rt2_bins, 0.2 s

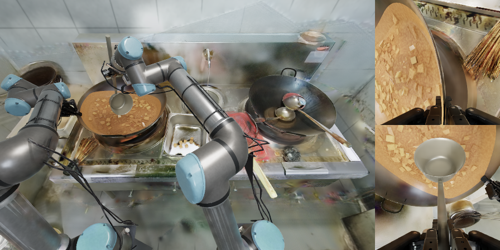R 645 331 477, 50 55 -67, -68 73 9, 16. L 602 591 245, 21 -44 -88, -35 80 -48, 8. Camera -75 -14 965, 63 -1 -77, -2 -100 0

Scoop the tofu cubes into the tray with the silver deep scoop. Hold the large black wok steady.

0 98 160 113 113 93 165 255 128 128 128 128 128 128 254
